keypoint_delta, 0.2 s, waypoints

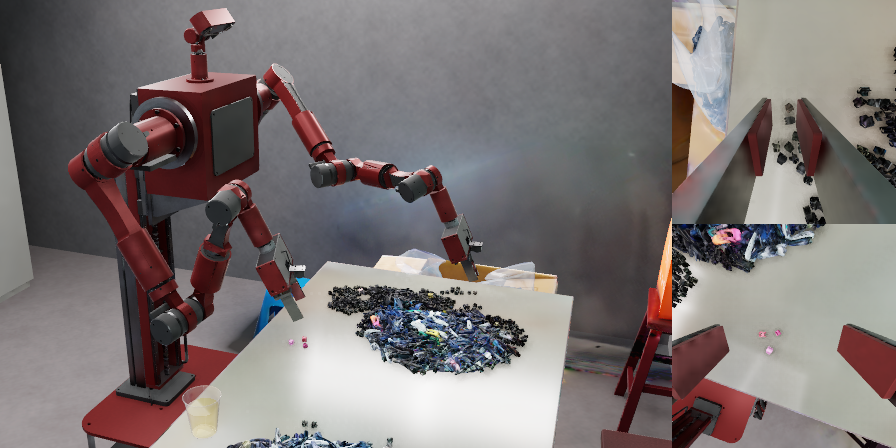R -87 731 1478, 42 91 0, 0 1 -100, 92. L 363 794 1783, 40 91 -10, -26 1 -97, 19. Camera 849, 0 34 94, 100 0 0

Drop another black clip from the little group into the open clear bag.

R500500500500500495500500504 L508512496500500503498501494
